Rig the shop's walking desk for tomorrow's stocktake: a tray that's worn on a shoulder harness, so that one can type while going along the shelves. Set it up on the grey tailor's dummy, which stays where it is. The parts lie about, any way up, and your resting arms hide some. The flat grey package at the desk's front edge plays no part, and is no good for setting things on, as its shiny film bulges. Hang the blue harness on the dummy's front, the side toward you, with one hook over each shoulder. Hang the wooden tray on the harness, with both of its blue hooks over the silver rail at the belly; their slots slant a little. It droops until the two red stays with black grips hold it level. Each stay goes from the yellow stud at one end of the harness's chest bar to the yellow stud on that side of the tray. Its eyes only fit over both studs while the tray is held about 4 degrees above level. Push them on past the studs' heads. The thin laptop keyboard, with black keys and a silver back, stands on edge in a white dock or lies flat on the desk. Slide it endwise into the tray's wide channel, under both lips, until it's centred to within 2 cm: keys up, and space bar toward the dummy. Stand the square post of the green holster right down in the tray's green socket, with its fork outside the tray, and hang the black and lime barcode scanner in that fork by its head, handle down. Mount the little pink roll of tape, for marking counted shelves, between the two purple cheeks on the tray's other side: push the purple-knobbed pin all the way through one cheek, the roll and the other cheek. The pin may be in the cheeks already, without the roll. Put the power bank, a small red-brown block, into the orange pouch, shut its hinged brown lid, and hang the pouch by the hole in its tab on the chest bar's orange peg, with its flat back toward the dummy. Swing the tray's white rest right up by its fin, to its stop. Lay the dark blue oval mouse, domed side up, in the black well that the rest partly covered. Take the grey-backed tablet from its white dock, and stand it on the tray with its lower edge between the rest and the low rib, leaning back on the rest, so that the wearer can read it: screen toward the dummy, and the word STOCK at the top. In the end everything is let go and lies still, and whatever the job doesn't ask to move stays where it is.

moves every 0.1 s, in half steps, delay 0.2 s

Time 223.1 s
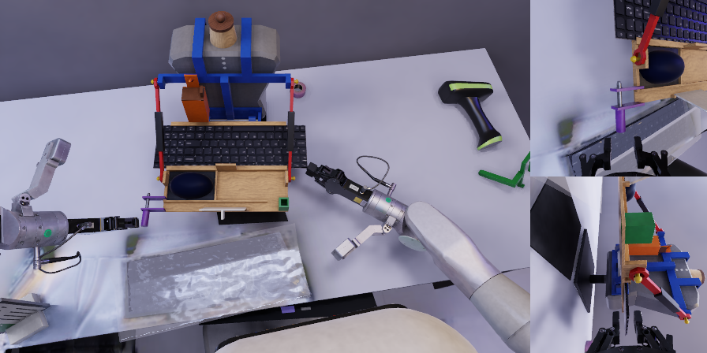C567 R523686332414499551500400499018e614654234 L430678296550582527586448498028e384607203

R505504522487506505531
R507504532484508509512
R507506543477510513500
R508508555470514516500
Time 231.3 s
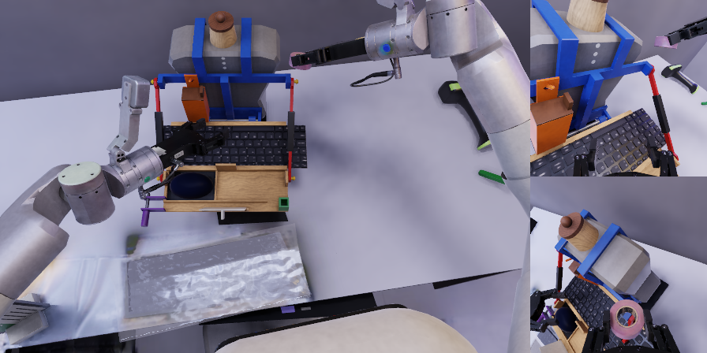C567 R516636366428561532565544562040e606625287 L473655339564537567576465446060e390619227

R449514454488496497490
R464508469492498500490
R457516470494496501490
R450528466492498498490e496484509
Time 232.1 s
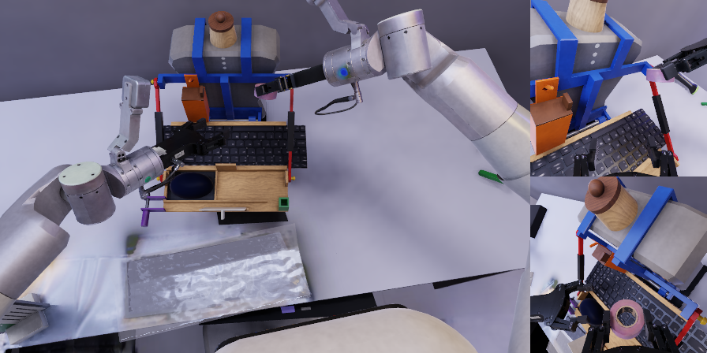C567 R499643353427565521563552557040e604620290 L473655339565537567576465446060e390620227

R442544475492498500490
R461536481492498498490e481502510
R467530484494500501490e484498509
R471526494496502499490
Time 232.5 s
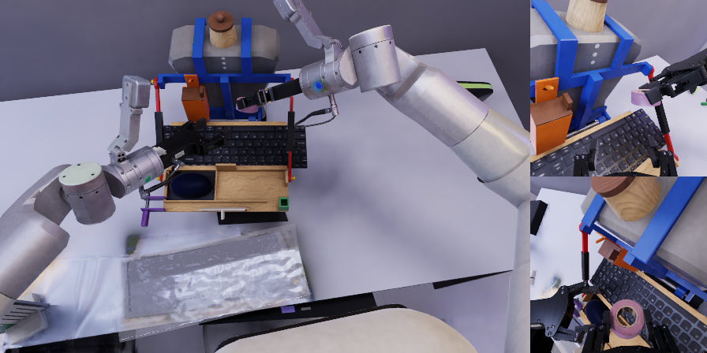C567 R489649349427566518563555555040e599622292 L473655339565537567576465446060e390620228

R472526490496498499490
R477522491496500499490
R483520494496500499490
R485516493
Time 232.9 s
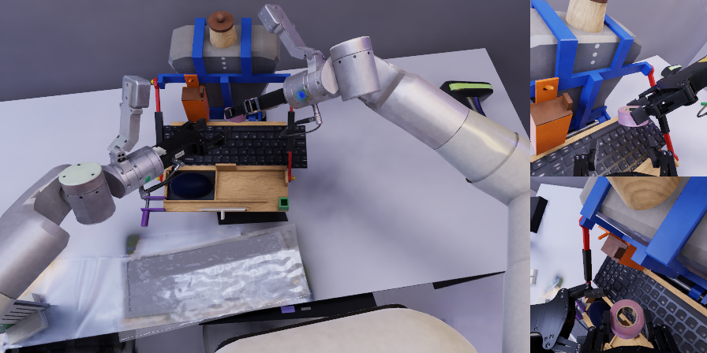C567 R484654347427566516563557553040e596623293 L473655339565537567576465446060e390620228

R487514495498500500490
R489514495
R489516495496500499490
R489514495
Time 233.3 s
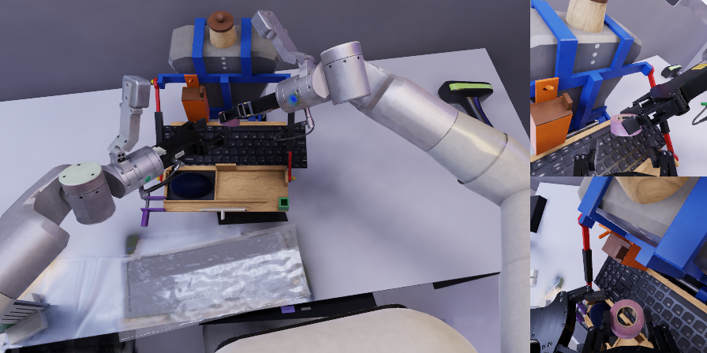C567 R481656346427566515563557552040e594624294 L473655339565537567576465446060e390620228

R491510496
R497506497
R500506498
R500506498
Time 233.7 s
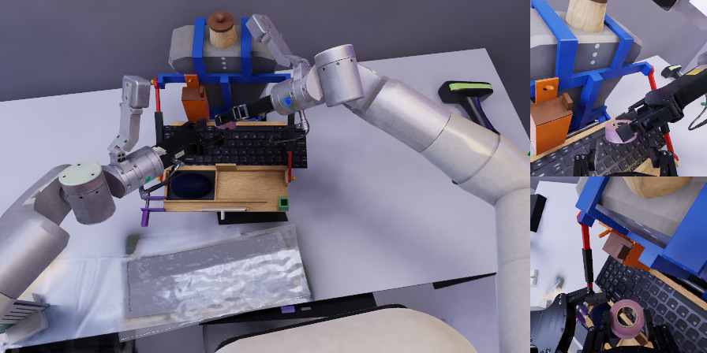C567 R479658346427567514563558551040e592624294 L473655339565537567576465446060e390620228

R500504498
R500504498
R500504498
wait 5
L507510508
L513516515498498500500
L512516511
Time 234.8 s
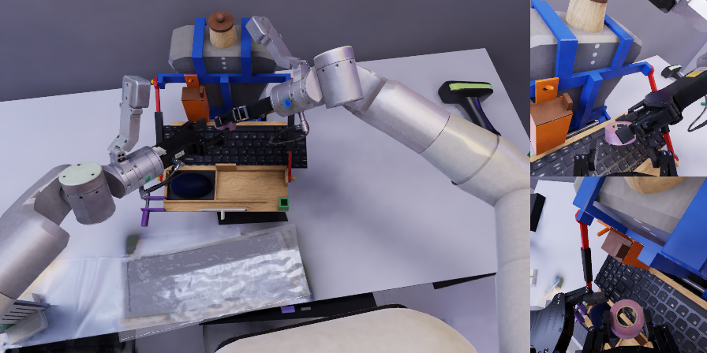C567 R479658345427567514563558551040e592625294 L473655339565537567576465446060e390620228

L510512508
L508512510
L510510510
L510508508
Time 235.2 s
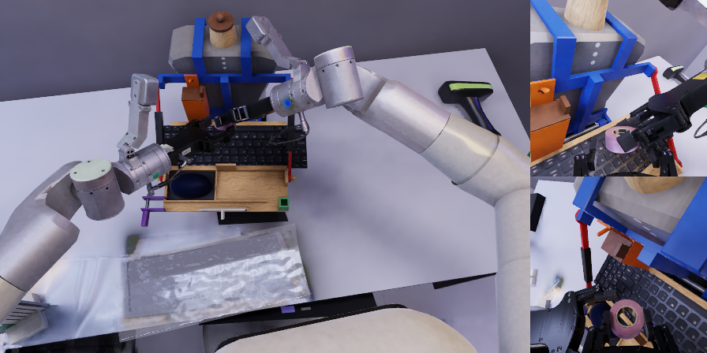C567 R479658345427567514563558551040e592625294 L475657342564537567577464447060e391621231

L508508508
L508510510
L507508508
L503506503498500500460
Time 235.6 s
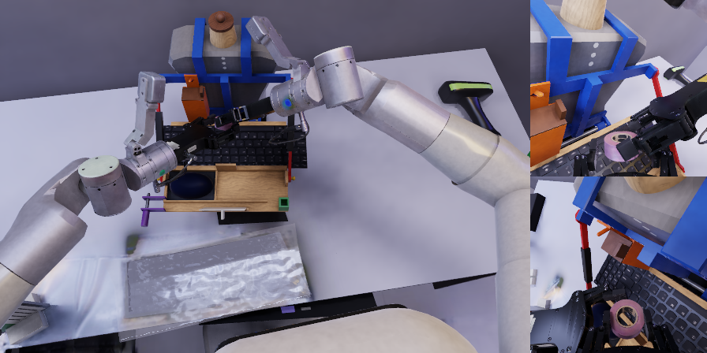C567 R479658345427567514563558551040e592625294 L477658344564537567577464447060e393622233

L500504500498500500460
L498504500500500502460
L498504500500500502461
L500504498500500500461
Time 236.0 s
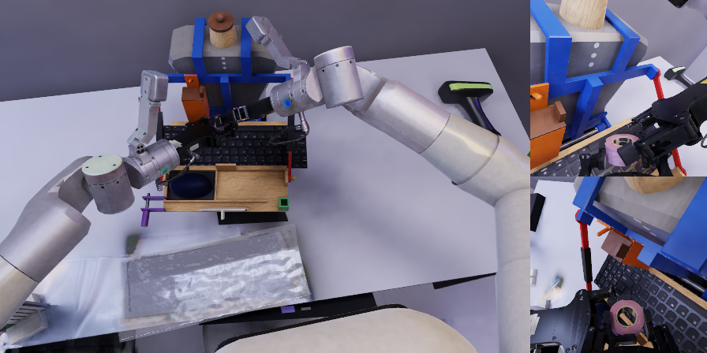C567 R479658345427567514563558551040e592625294 L478659344564537567577464447040e393623234

L500504498498500500461
L498504498
L498502500
L498502500
hold
R500498502500500500516
R500498500500500500516
R500500500500500500514
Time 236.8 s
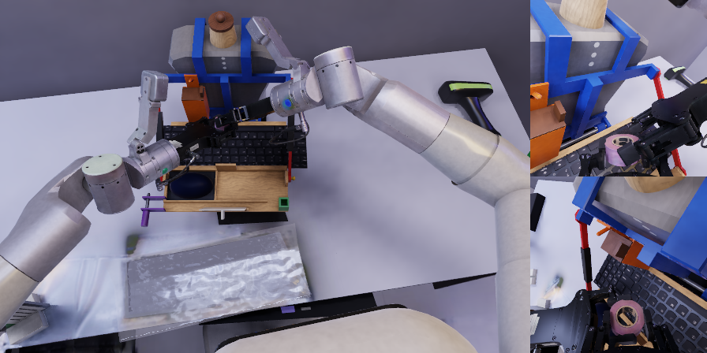C567 R479659345427567514563558551040e592625294 L478659344564537567577464447040e393623234

hold
hold
hold
hold
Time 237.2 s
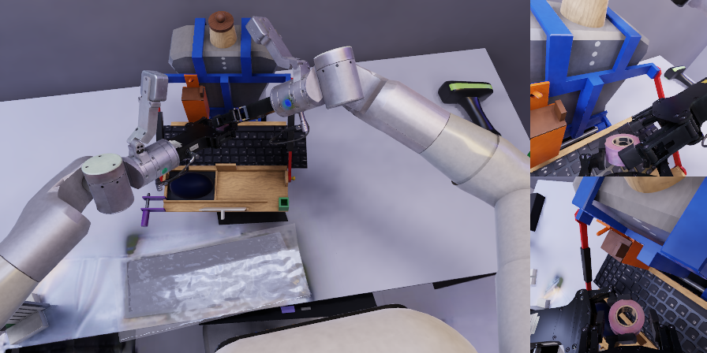C567 R479659345427567514563558551054e593625294 L478659344564538567577463447040e393623234

R508492500
R517484498
R531470497
R540460495
R523466472500508502481 L478504487492500500490
R502476445499514504481 L459508474484500500490
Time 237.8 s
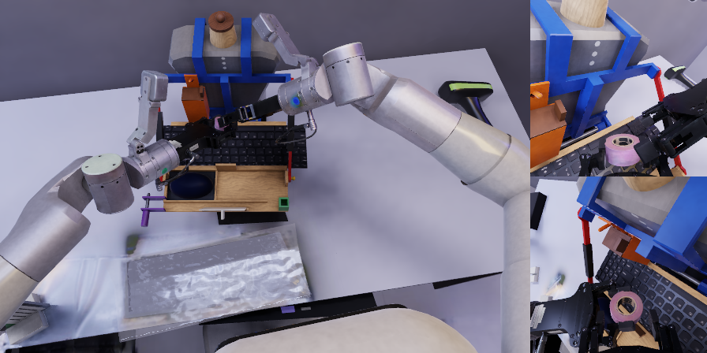C567 R483655344427567513563558551054e596623293 L478659344564538567577463447040e393622234

R492488435497510503487 L454504478487498501490
R487496438495510503500 L452500475486498499490
R482496435495510503500e501530486 L444504467480498498490
R476498425495510503500e493538486 L434504467480496500490
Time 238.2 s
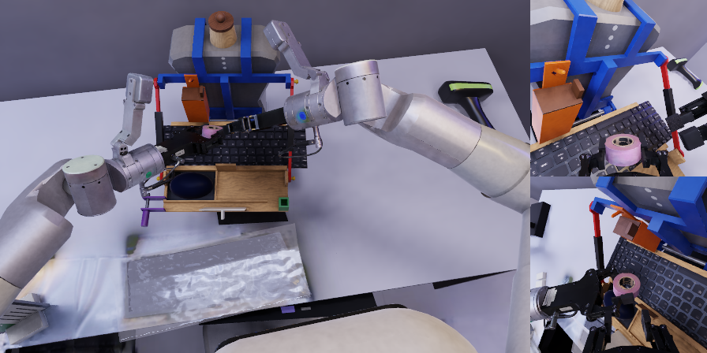C567 R484650335427566519566561544036e602623290 L471661339564545562577458451040e391620230

R480498442495506503500 L453502479485496501490
R480498440493504503500 L454502478486496499490
R479494438491510502500 L446506468482496498490
R474492423491508502500e473538494 L432508466480494500490
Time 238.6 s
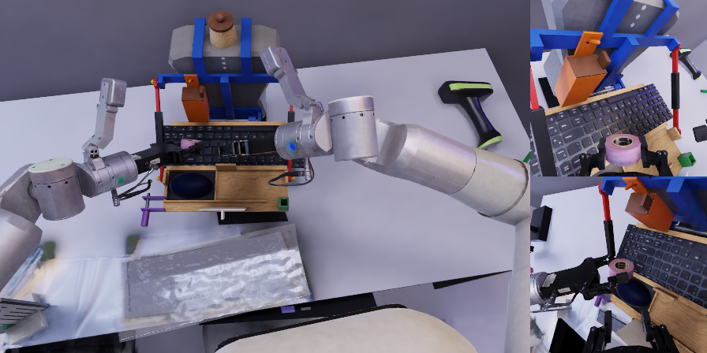C567 R480650323428565523568563537036e601628288 L460663333564552556577451459040e388616224

R480496442494504501500e475536494 L454504478485496501490
R473496445491504504500 L455506480486496499490e496502483
R467498444489508506500 L447510470480496498490e496502481
R462498432487506505500 L434516467478494499490
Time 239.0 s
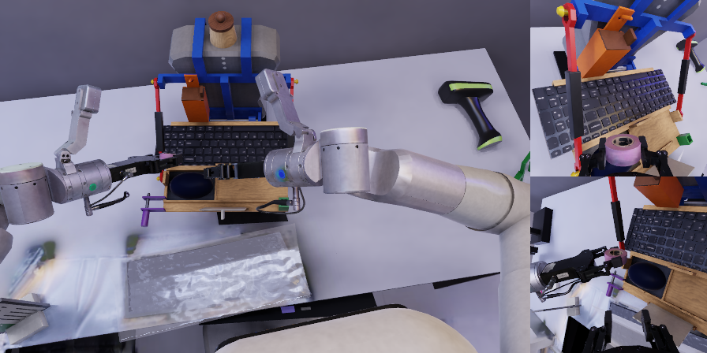C567 R476649312429566524570565529036e597633287 L450665326563559550577445468040e386614218

R472500449491504504500 L456510478486496499490
R461510465492502507500 L457510480484494499490
R445526469490504508500 L452518469478494499490
R436532467490504510500 L441522469478494499490
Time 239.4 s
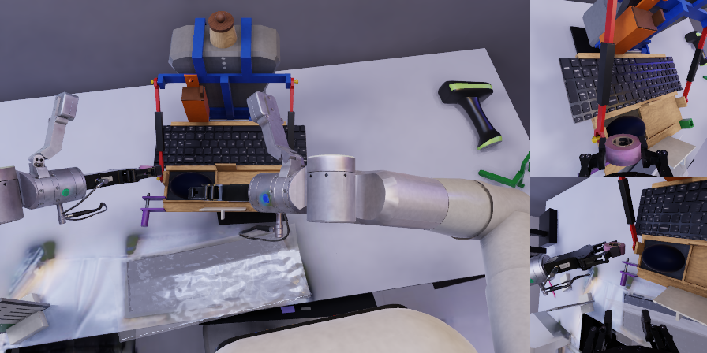C567 R470648302427565523569570520036e590638288 L440667320563565543577440478040e386613215

R455524474492502508500 L462514479486496499490
R459530481492504507500 L471524481485496501490
R450540487492506508500 L475536474478496499490
R441548479492504510500 L473544472476496497490
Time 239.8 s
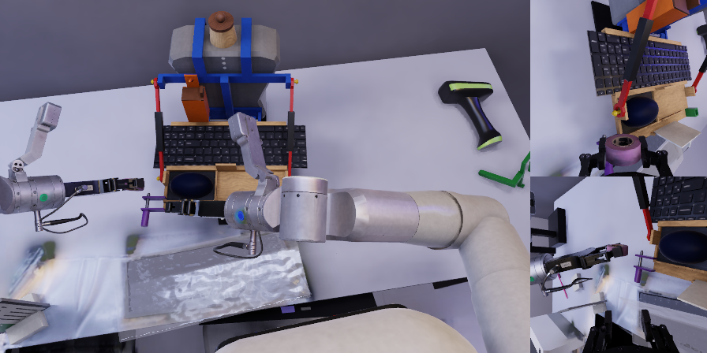C567 R460653297424561523564575514036e583643286 L431671314562570536577437489040e385612214

R458536485492504507500 L483530482484496499490
R467544491493504505500 L493514494494498501490e498488508
R466556499496506509500 Le499484506
R466570495494506509500
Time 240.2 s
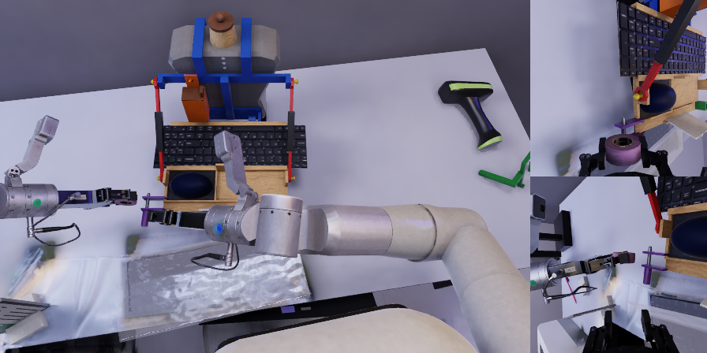C567 R450660295421556523559580509036e577649282 L427678309562573528576436500040e385613215

R479554493493504505500
R486546499495504503500
R487540503497504503500
R490542500498504502500e493522474
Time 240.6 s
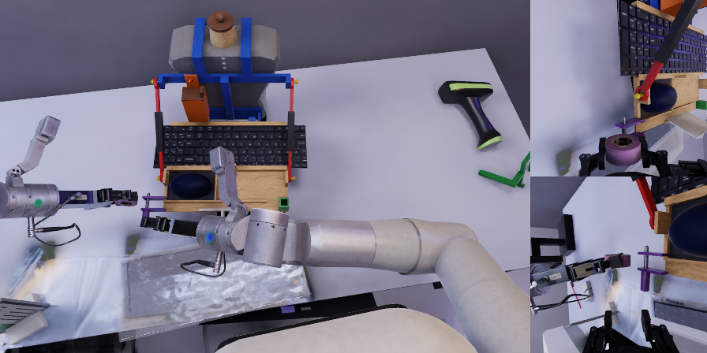C567 R444670295418552524554584504036e575653278 L427678309562574528577436499040e385611216

R491532502498504502500e495520476 Le499484504
R494528499495502503500 Le499482504
R495522503
R497520503500502502500
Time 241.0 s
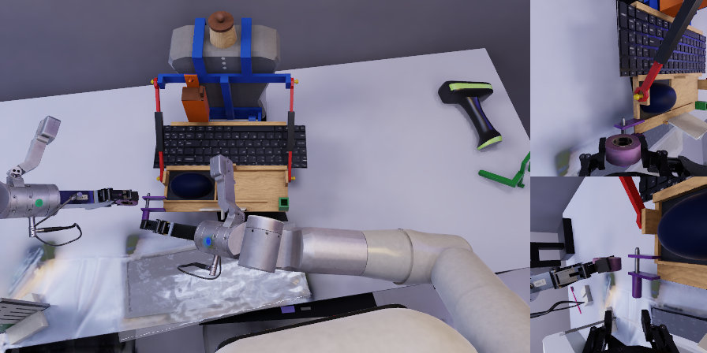C567 R442676295417550526552585502036e575656274 L427678309562573528576436499040e385610216

R496518501
R496520499498502500500
R496518499
R496514499500502502500
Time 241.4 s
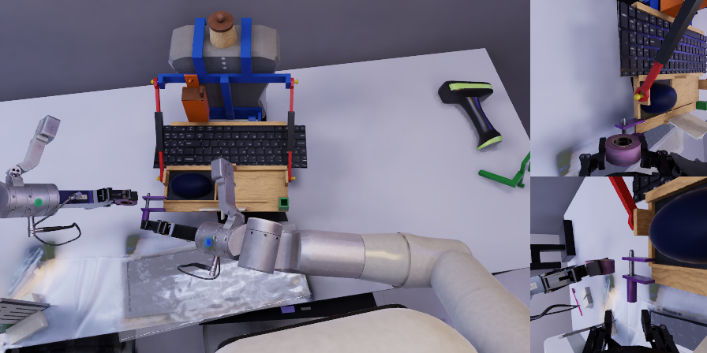C567 R441680296417549526551586501036e575658273 L427678310562574528577436499040e385609216

R498508500 Le499488504
R500506498 Le499488504
hold
hold
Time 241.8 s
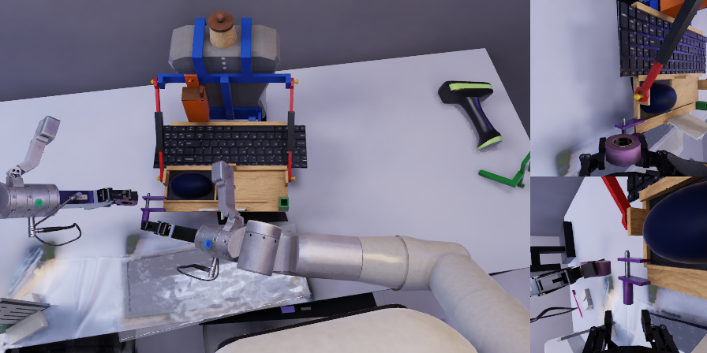C567 R441681296417548527550587500036e574658272 L427678310562573528577436499040e385608216

hold
hold
R490512510502500498500
R480518516504502499500
R483514513
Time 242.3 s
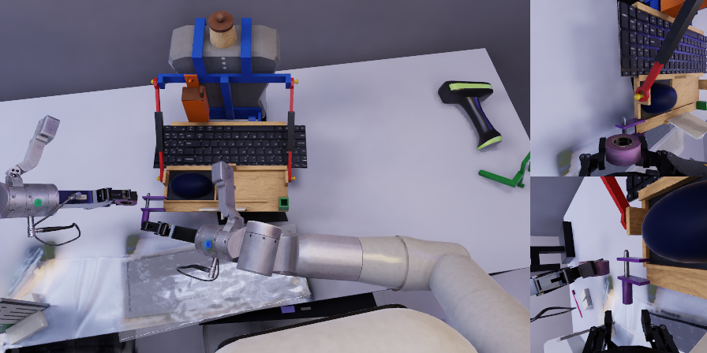C567 R440682296417548527550586500036e574658272 L426678310562574528577436499040e385607216

R484510507
R484508509
R484506507
R491502504
